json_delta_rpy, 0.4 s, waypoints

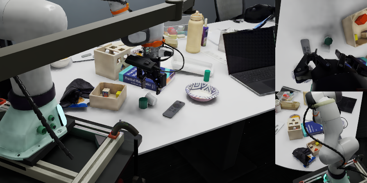R 453 -197 72, -2 0 -100, 32 95 -1, 79. Camera -514 -541 666, 80 33 -50, 39 -92 0

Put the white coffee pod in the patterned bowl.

{"arm": {"position": {"x": 9.3, "y": -1.7, "z": -7.7}, "rotation": {"roll": 0.0, "pitch": 0.0, "yaw": 0.9}, "grip": 0.90}}
